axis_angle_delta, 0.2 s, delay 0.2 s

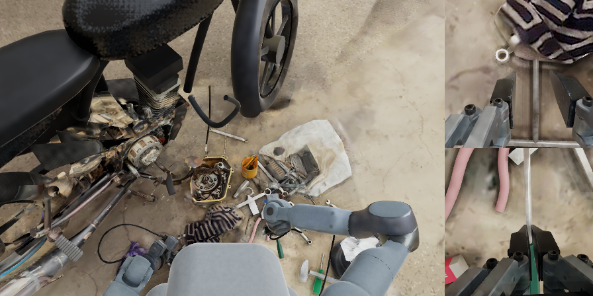R 359 -230 89, 2 -14 -99, 14 -98 14, 5. L 321 160 62, 46 -35 -82, -60 -80 0, 32. Camera -12 13 1475, 48 -2 -88, -1 -100 2

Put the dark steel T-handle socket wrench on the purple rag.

right position: 0.0 0.0 0.0; rotation: 0.73 -0.45 0.52 0.2; gripper: 0.0
left position: 0.1 -0.6 -1.1; rotation: -0.01 0.01 -1.00 2.6; gripper: 3.3
